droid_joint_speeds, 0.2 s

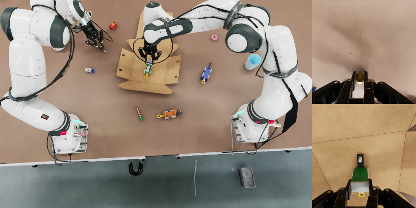R joints 34 45 20 -89 6 124 64, 366 37 62, -33 10 -94, -30 -96 0, 38. L joints -29 41 21 -104 -40 115 -26, 526 353 20, -37 -32 -87, 66 -75 0, 20. Camera -255 16 1139, 31 0 -95, -6 -100 -1

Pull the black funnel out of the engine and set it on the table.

[0.00, 0.00, 0.00, 0.00, 0.00, 0.00, 0.00, 1.00, -0.02, 0.01, 0.02, 0.00, -0.02, -0.01, 0.01, 1.00]
